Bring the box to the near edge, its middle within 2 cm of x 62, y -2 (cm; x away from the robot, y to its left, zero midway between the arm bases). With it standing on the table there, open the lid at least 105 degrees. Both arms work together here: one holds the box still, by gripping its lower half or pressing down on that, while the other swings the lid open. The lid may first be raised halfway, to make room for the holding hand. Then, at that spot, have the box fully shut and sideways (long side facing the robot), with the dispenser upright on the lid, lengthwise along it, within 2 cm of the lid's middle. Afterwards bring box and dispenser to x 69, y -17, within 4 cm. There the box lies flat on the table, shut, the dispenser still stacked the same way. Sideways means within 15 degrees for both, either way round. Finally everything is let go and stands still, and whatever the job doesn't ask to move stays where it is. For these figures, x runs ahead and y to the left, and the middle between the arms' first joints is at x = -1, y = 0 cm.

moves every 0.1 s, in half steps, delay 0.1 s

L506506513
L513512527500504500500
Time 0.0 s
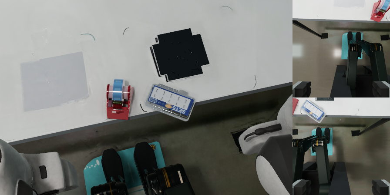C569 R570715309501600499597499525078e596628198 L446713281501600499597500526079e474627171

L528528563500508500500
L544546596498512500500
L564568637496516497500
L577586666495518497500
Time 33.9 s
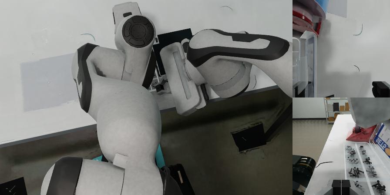C569 R509784366420557479475501597001e602677307 L488771395489591539476459588079e488672274

R500520500 L497498514
R500520500 L498498510
R500520500 L499496506
R500520500 L499496504
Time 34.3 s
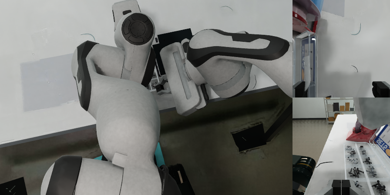C569 R509784366420557479475501597001e602677307 L488771397489591540476459588079e488673274

R500520500 L499496504
R500520500 L497498504
R500520500
R500520500
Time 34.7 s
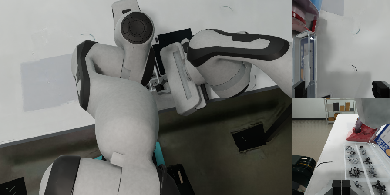C569 R509784366420557479475501597001e602677307 L488771398490591540476459588079e487673275

R500520500
R500520500
R500520500
R500520500
R500520500
R500520500
R499510504 L504502493494500501500
R500500508 L507506485490502500500
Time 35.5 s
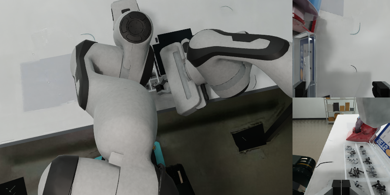C569 R509784366420557479475501597001e602677307 L487771398490591539476460588079e487673275

R503488517502500498500 L516510471482502496500
R503476525 L520514459477502493500
R516472532 L525514446469502492500
R526468534 L525510436465502489500
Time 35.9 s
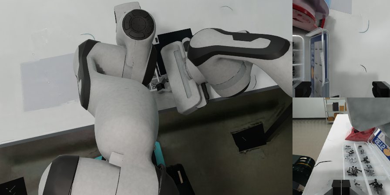C569 R509784367420557480476500597001e602677307 L490774394491595531477468592079e487673275

R532468533 L522496429464500489500
R539468530 L519486424462500488500
R529474528498498498525 L516476420464500489500
R517478528500496498525 L517470414465500489500
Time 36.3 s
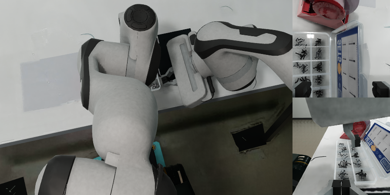C569 R513783372420556481477500597006e603677307 L494777385496599512476487596079e486671274

R505482527500496498540 L515474413477500491500
R496488528500494498524 L514482411487498495500
R491492525499494496540 L512494411495498497500
R489498524499494496525 L512500411
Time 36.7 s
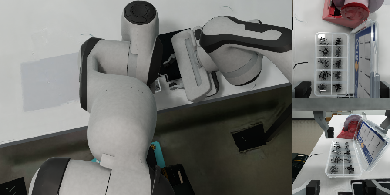C569 R516782376419556482477499597058e603678307 L496775376499600500476499597079e485667272

R486498518499496496516 L510508420
R487496514 L509514426
R490492508 L506520440
R492490509 L503526452
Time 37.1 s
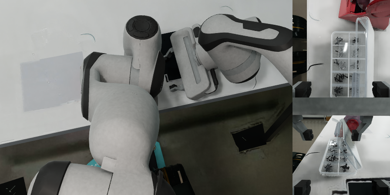C569 R515783377420557482477499597077e602679307 L498778368500600499477501597079e486662270

R493488507 L501524464
R493488507 L499522473
R493490507 L500518482
R493492503 L499518485
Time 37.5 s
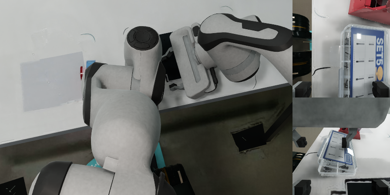C569 R515783378420557481476499597077e602679307 L499782364500600499476501597079e486662269

R496494501 L500518490
L500518490
L500516492
L500514492
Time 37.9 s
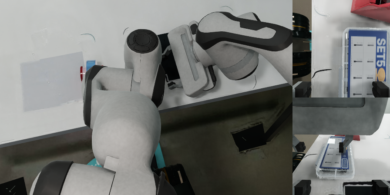C569 R514782378421558480476500597077e601679308 L499784363500600499476501597079e486663270

L500512492
L500512492
L500512492
L500512492
L498492491
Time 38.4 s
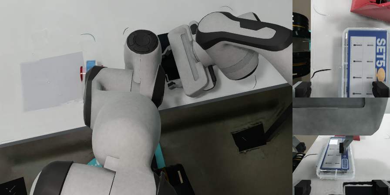C569 R514782378421558480475500597077e601679308 L499784364500600500476501597079e486663270

L496470491500500502500
L489442494500504502500
L483412495500506502500
L470396498498524502500
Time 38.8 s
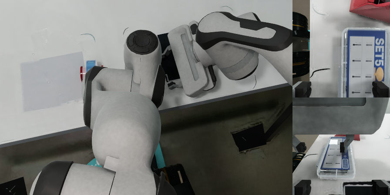C569 R514782378421558480475500597077e601679308 L499783364501600501476500597079e486662269

L455392499498540502500
L434400503497572504500
L417412508499598504500
L406424512499624506500
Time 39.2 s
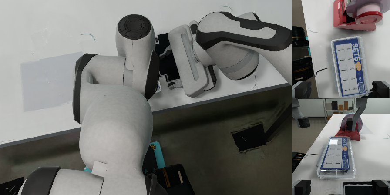C569 R514782378421558480476500597077e601679308 L494770367502600501500499600079e482657267

L401432515499638504500
L407442518499636506500
L412448521499628506500
L424464522499610506500
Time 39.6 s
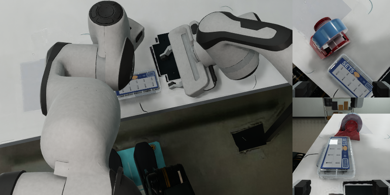C569 R514782379421558480476500597077e601679308 L480763370503600501562498579079e473654266

L435476520499594506500
L443490519498584508500
L445502520500578508500
L449512522500568508500
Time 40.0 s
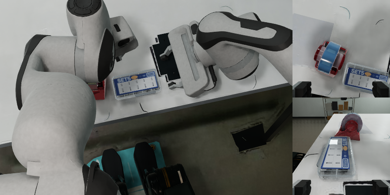C569 R514782378421558480476500597077e601679308 L471760373503600500591497540079e466654267

L451518523499562506500
L457516522499548506500
L465510520499538506500
L477502514498524508500
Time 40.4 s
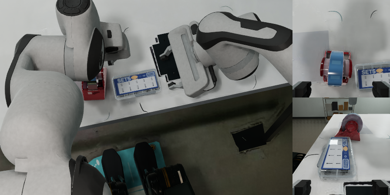C569 R514782378421558480476500597077e601679307 L465764375503600500599497512079e462657269

L484494509498514508500
L488490508498508508500
L489488506498506508500
L489490506498504508500
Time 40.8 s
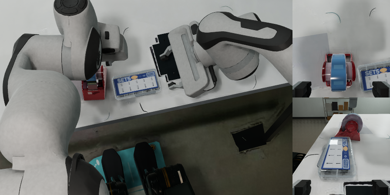C569 R514782378421558480476500597077e601679307 L464765376503600500600497506079e461658270

L487490504498504508500
L489492504499502506500
L493496503
L496498501
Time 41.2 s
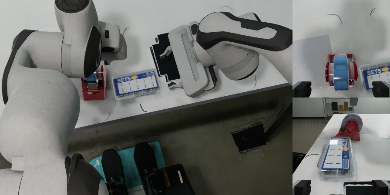C569 R514782378421558480476500597077e601679307 L463763376500600500600500504079e460658270

hold
hold
hold
hold
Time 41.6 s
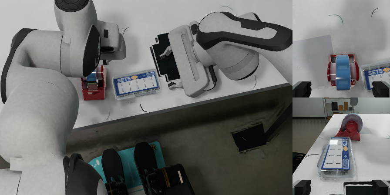C569 R514782378421558480476500597077e601679307 L462763376500600500600500504079e460658270

hold
hold
hold
R500502498 L500506500500500500495
R499504496 L500512498500498500495
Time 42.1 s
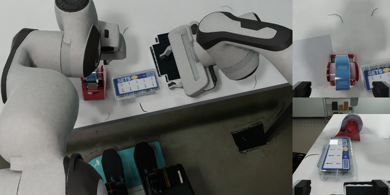C569 R514782378421558480475500597077e601679307 L463763376500600500600500505077e460658270

R498508491500504500500 L502522498500498500490
R496510487 L502530498500496500490
R493512486 L502532500502498500495
R490510488500504502500 L502530502502498500496
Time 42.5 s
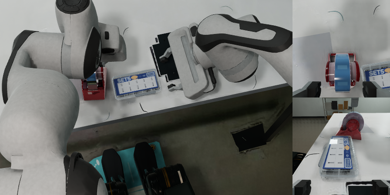C569 R514783377421558480476500597077e601679307 L463766375500600498600500506057e460659270

R485506491 L502526502504500501491
R482506496 L501524504504500501493
R476504497 L499520504504500501508
R470506498 L499518504
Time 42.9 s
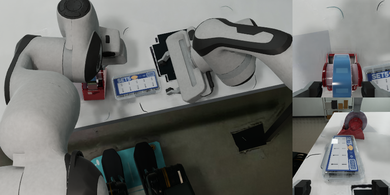C569 R513784375421559480476500597077e601679307 L463770375500600499600500506050e460661271

R464508499 L499514504
R462510498 L499510504
R463512501 L499506504
R467512502499506504500 L499504504
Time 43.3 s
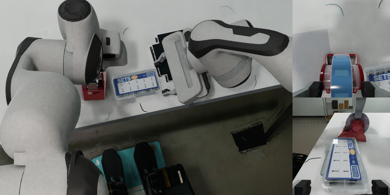C569 R509783373422559480475500597077e600679308 L463772375501600499600499506050e460662272

R475512505497506504500 L499502504
R480512506497506504500 L499502504
R484512509497506504500 L499502504
R484512509497506504500
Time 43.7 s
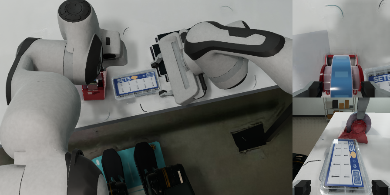C569 R508783373422559480475499597077e599679308 L463772375501600499600499506050e460662272

R484512509497506504500
R484512509497506504500
R486512509497506504500
R488510508497504504500
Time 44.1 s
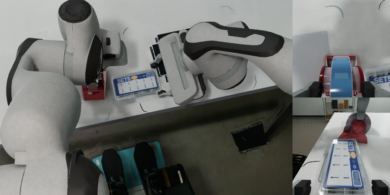C569 R507784373421559481476500597077e599679308 L463773376500600500600500506050e460663272

R494508509
R498506508
R503502507
R504500503
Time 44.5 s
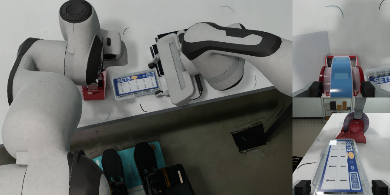C569 R506785374420557482478500598077e598681308 L463773376500600500600500506050e460663272

R502496500
R502496498
R501496496
R503498496
R503498496
R503498496
R503496496
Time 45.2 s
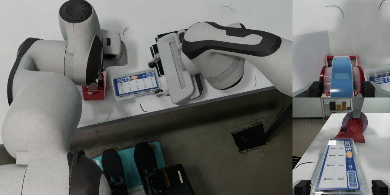C569 R506785374420557482478500598077e598682309 L463773376500600500600500506050e460663272

R502496498
R502496498
R502496498 L500498500500500500495
R502496498 L500498498500500500495
R502496498 L500498498500500500490
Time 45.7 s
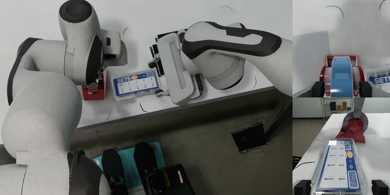C569 R506785374420557482478500598077e598682309 L463773376500600500600500506043e460663272

L500498498500500500490
L500498498500500500490
L500498498500500500490
L500498498500500500495
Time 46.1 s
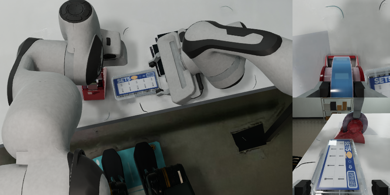C569 R506785375420557482478500597077e598681308 L463773376500600500600500506028e460663272

R501502496 L500500498500500500490
R501502496 L500500498500500500495
L500500498500500500495
L500488498500498500495
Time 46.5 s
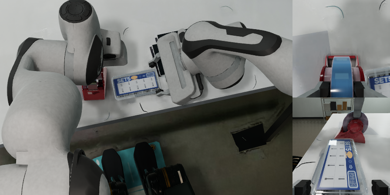C569 R506785374420557481478500597077e598681308 L463773376500600500600500506028e460663272

L502476498500496500505
L505458497500492500500
L509442496498488500500
L514442493498480500500
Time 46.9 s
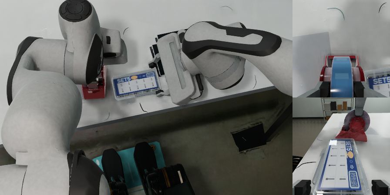C569 R506785374420557481477500597077e598681308 L463771376500600501600500509028e461662272

L518448489496474499500
L527460485496458497500
L534472482496442497500
L543478478496424497500
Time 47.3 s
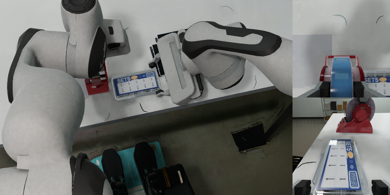C569 R506785374420558481477500597077e598681308 L465764377499600501597501524028e463659270

L550480475497410495500
L554480474497402495500
L554478474497398495500
L552480476499400496500
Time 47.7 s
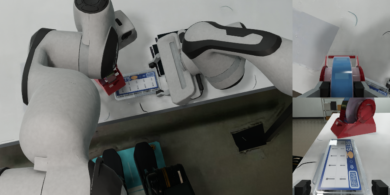C569 R506785374420558481477500597077e598681308 L473762376498600501577501564028e468657269

L547482477499404496500
L543488478497416495500
L539492479497426495500
L535498478497432495500
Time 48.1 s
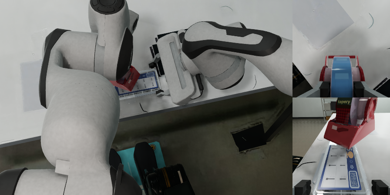C569 R506785374420558481477500597077e598681308 L480761375498600501538500592028e474656268

L535500478497436493500
L535504480497438493500
L535506480499440494500
L530508484499446496500
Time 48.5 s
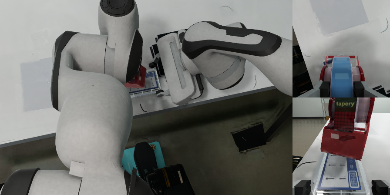C569 R506785374420558481477500597077e598681308 L485761373498600501506500600028e478656267

L527512485499452496500
L523510488499464496500
L518510491499474496500
L511508494499484496500
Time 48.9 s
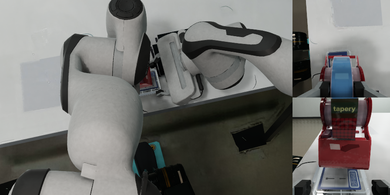C569 R506785374420558482478500597077e598681308 L489762372498600500483500599028e481655266

L507508497501490494500
L505508497499494494500
L503508496499496494500
L503508496
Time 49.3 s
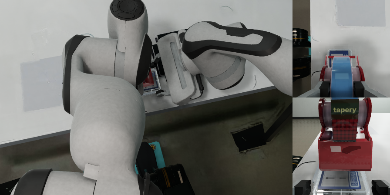C569 R506785374420558482478500597077e598681308 L489762371498600500479500598028e482655266

L505506497
L505506497
L502504498
hold
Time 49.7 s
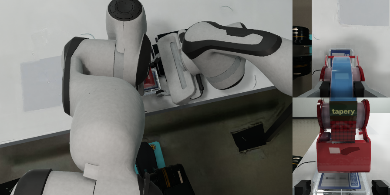C569 R506785374420558482478500597077e598681308 L489763371500600499477501597028e482655266

hold
hold
hold
L500506502
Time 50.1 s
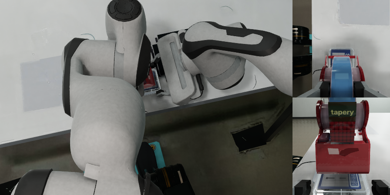C569 R506785374420558482478500597077e598681308 L490763371500600499477501597028e482655266

L500510502
L500516502
L500518502
L500518502
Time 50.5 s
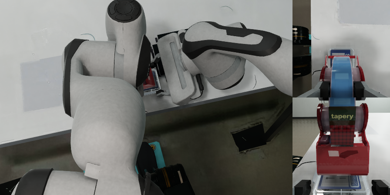C569 R506785374420558482478500597077e598681308 L489764371500600500478501597028e482656267

L500518502
L502516502
L502514502
L502510502
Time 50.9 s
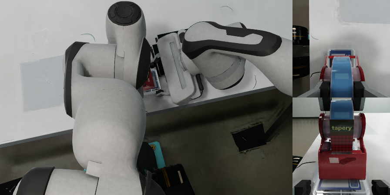C569 R506785374420558482478500597077e598681308 L489767371500600500478501597028e482657267

L502512502
L502512502
L502512502
L502512502
L502512502
L502512502500500500532
L502512502500500500532
L502510502500500500523
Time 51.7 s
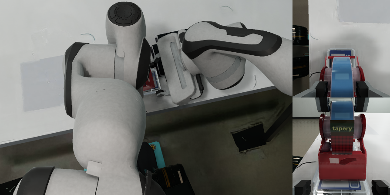C569 R506785374420558482478500597077e598681308 L489767371500600500478500598047e482657268

L504502501
L502504500
L502504500
L502504500
L502490498500500500507
L500478498500500500507
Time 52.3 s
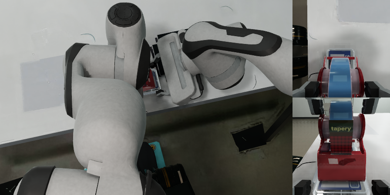C569 R506785374420558482478500597077e598681308 L489768371500600500478500598059e482658268

L499454496500500500512
L499430494500500500509
L498418491498500500512
L496410487498500502508
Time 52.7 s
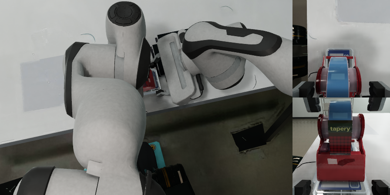C569 R506785374420558482478500597077e598681308 L489766372500600501478499598071e482657267

L495426485498500502506
L493444482
L493462482
L492474480
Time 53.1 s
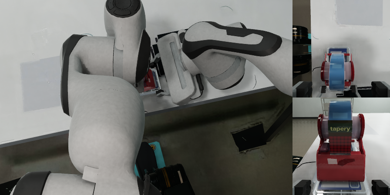C569 R506785374420558482478500597077e598681308 L490759372501600502478499597076e482654265

L492476480
L492476480
L493474482
L495478485
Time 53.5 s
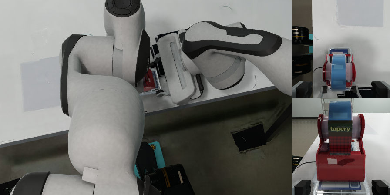C569 R506785374420558482478500597077e598681308 L489758371501600501478500597076e482653265

L496484489
L497494493
hold
L500506502
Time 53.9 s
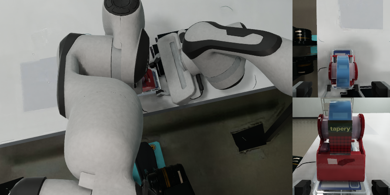C569 R506785374420558482478500597077e598681308 L489755369501600500478500598076e481651263

L501508506
L501506506
L500504508
L500504508
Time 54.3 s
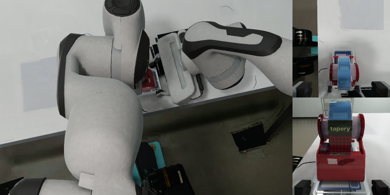C569 R506785374420558482478500597077e598681308 L489755369500600500478500598076e481650262

L500504508
L500504508
L500504508
R500500500500500500495 L500504508
R500500500500500500495 L500504508
R500500500500500500490 L501504506
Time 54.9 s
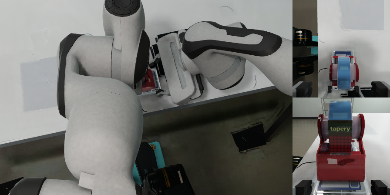C569 R506785374420558482478500597070e598681308 L489755369500600500478500598076e481651263

R500500500500500500490 L501502506
R500500500500500500495
R500500500500500500495
R507498505500500500495 L493496493500502500500
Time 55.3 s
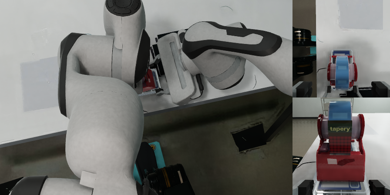C569 R506785374420558482478500597070e598681308 L489756370500600500478500598076e481651263

R514498511500500500505 L485494485498506500500
R528496522 L468490467498512500500
R541494531 L451484449498518500500
R557494544 L431474425498526498500
